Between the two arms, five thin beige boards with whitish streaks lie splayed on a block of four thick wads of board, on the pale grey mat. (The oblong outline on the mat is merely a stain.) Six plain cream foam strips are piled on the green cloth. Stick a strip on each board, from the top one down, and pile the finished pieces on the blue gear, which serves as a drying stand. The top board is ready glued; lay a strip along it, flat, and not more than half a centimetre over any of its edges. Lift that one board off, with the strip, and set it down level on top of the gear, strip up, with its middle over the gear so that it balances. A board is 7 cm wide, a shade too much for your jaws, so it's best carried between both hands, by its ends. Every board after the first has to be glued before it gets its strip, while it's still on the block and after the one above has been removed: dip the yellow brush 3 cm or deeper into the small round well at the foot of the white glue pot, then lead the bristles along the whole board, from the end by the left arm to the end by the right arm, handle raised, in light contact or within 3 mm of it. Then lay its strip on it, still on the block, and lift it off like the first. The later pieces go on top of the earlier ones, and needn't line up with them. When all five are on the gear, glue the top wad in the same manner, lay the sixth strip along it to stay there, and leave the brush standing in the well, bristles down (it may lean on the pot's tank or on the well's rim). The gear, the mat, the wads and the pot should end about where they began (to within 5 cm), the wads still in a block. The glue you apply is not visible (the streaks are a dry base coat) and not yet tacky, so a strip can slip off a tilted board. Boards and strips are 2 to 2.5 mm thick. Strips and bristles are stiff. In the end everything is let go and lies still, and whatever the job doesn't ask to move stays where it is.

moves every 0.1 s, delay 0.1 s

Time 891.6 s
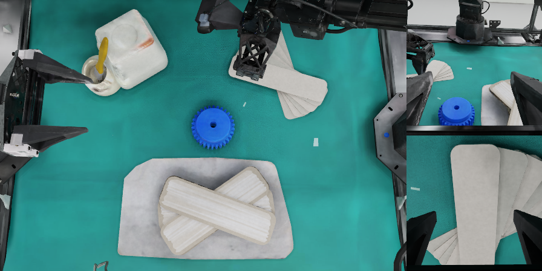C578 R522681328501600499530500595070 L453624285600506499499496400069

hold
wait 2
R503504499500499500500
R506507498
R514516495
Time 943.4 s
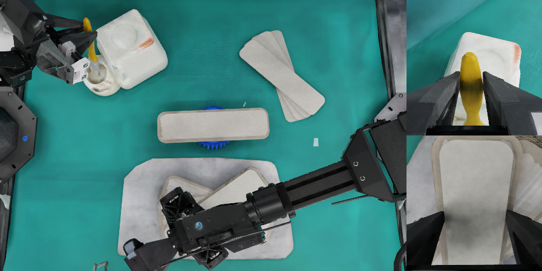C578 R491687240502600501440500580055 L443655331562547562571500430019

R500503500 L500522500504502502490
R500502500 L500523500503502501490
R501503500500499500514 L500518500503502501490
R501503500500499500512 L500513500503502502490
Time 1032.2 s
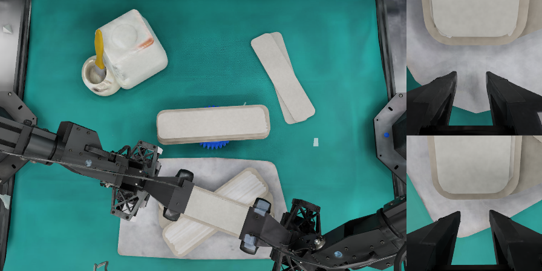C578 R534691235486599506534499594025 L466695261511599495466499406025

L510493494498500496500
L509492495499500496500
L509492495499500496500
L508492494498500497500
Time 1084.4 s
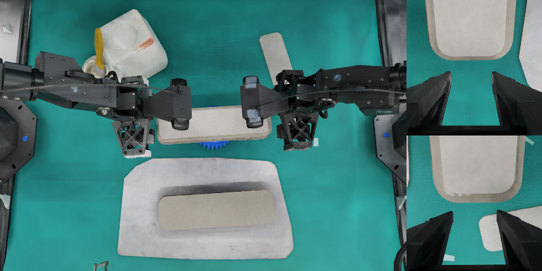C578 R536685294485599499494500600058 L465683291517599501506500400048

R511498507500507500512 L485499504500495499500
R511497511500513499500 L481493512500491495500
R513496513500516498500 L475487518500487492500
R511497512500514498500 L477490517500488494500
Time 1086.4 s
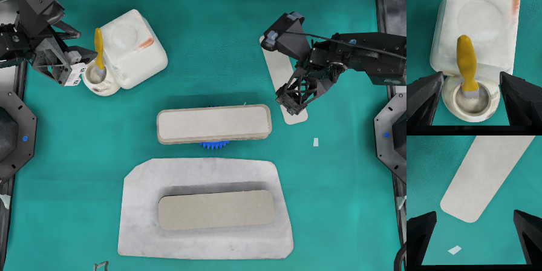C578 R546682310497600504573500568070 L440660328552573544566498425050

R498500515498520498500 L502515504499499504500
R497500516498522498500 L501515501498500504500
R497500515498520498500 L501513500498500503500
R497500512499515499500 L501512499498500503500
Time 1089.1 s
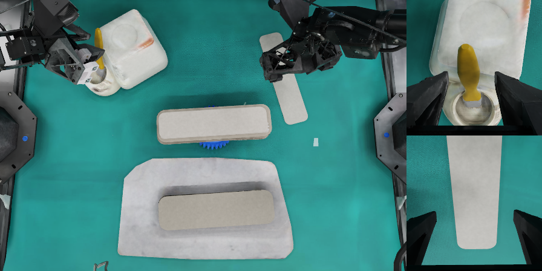C578 R543689322501600499597499525070 L442667330549576543567499426040

R496524512 L503508507498497499500
R497520506 L502502505
R498518502 L501499504
R499515500 L501498503
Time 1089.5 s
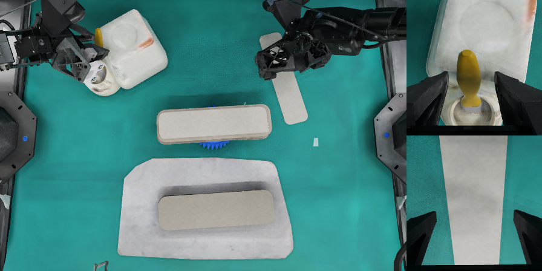C578 R541696325500600500597500525070 L443669331548576543568498427040

R501514499 L501497503
R502509498 L500498503
R504506497 L500497503
R504504497 L501497503500499499471
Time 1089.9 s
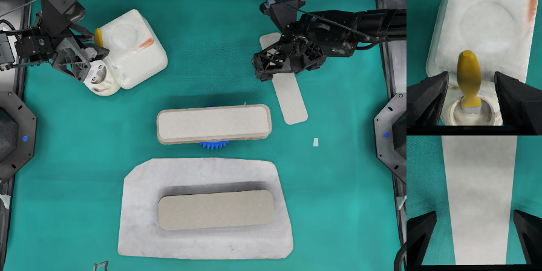C578 R540699326499600500597501525070 L443669331548576543568497427040

R505504497 L501498502500500499471
R505503497 L500499502500500500483
R505503497 L501498501501500500492
R504502497 L501498500501500500492
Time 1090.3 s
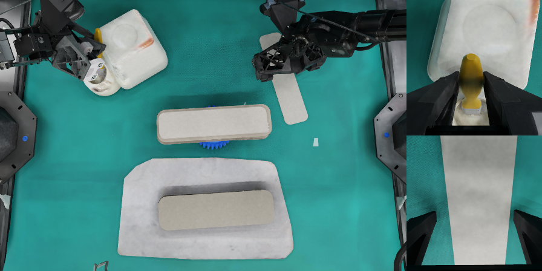C578 R541699325500600500597500525070 L443669332548576543569497428020

R502501498 L502499500500501500492
hold
hold
L500498500
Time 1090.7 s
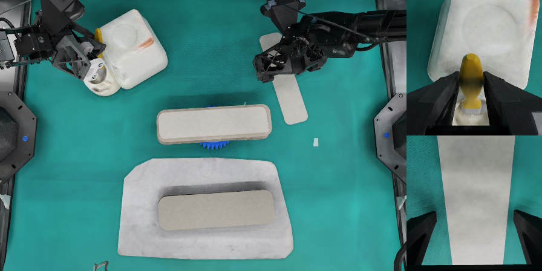C578 R541700325500600500597500525070 L443669332549576543569497427020

L500497500
L501486500
L501476501
L502464501
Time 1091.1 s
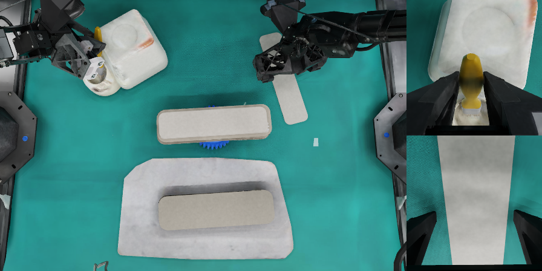C578 R541700325500600500597500525070 L443665332548576543569497427020

L501460501
L501466500
L504470492500501499490
L506471484500503500490
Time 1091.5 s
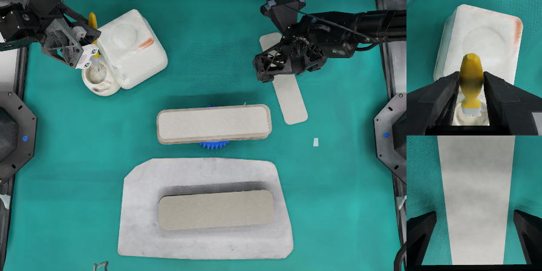C578 R541700325500600500597500525070 L444653332548576543569497428020

L511480470500507500490
L513490462500510500490
L513497459501511500490
L513499459501510501490
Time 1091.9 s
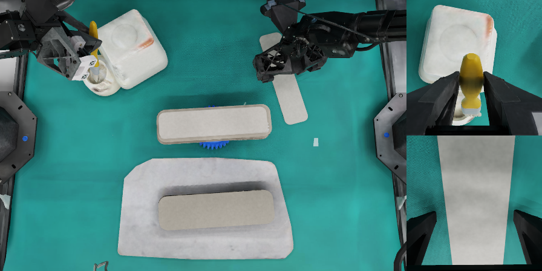C578 R541700325500600500597500525070 L448648321552576538562497422020

L512503459501510501490
L512504458501511502490
L508504471501508502490
L508504471501507502490
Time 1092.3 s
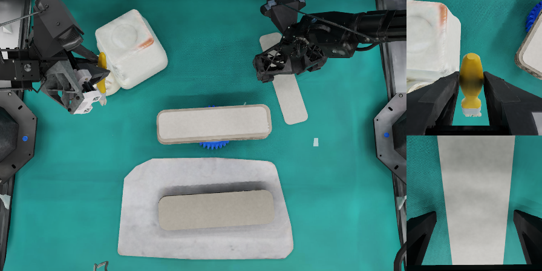C578 R541700325500600500597500525070 L452649307555577532553497415020

L510503468501508501490
L512503460501510501490
L509502470501508501490
L509503471501508501490
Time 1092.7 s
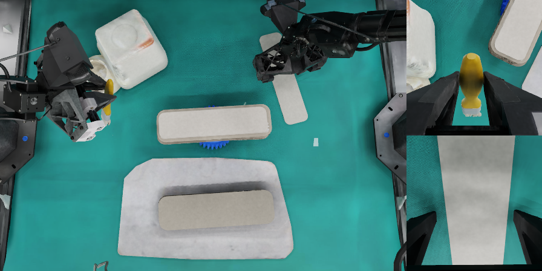C578 R541700325500600500597500525070 L456650296557577528546498411020

L510503469501508502490
L512503461501510502490
L508502470501508501490
L508502470501507501490
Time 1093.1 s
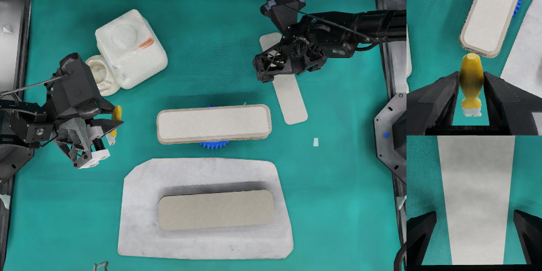C578 R541700325500600500597500525070 L459651285559578523538499407020

L510502467501507501490
L512503460501510501490
L508502470501508500490
L509502471501507500490
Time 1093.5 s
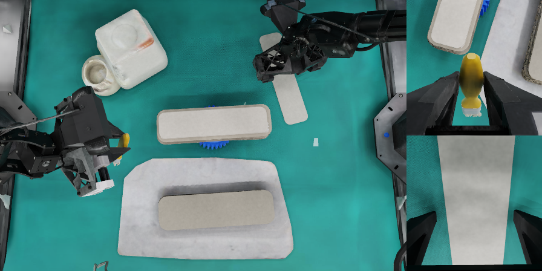C578 R541700325500600500597500525070 L463652274560578518530499405020

L511501467501508500490
L512502459501510501490
L508501470501508501490
L508501470501508500490
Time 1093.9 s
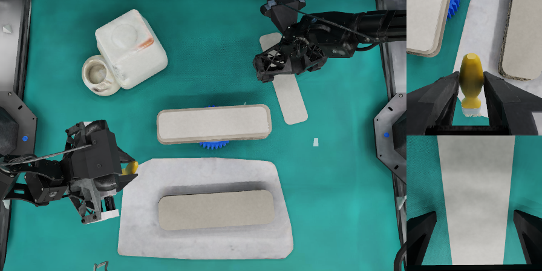C578 R541700325500600500597500525070 L466653262560579513521500402020

L510502467501508500490
L511501461500509500490
L508500471500507500490
L510501478500505500490
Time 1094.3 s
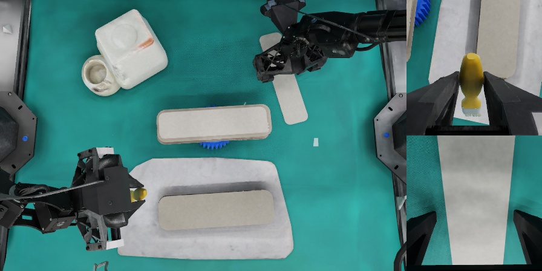C578 R541700325500600500597500525070 L470654252561579509513501401020

L512502482501505500490
L513502482501505500490
L508500486500504500490
L508500493
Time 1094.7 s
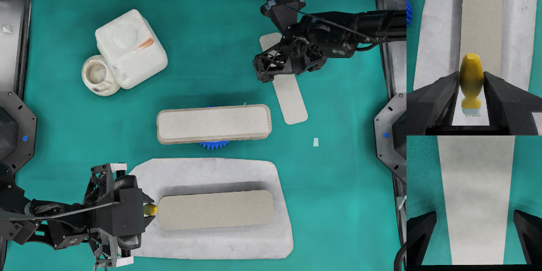C578 R541700325500600500597500525070 L474656247561579507510501400020

L509500497
L509500499
L509499501
L509499502
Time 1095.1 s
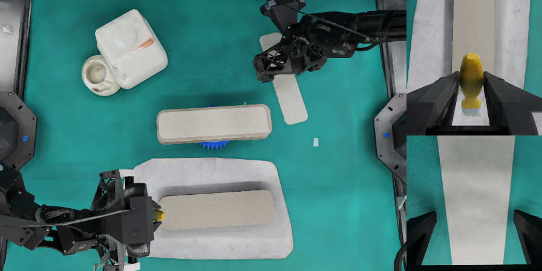C578 R541700325500600500597500525070 L477657245561579506508501400020

L506498502
L506498502
L507498501
L506498502
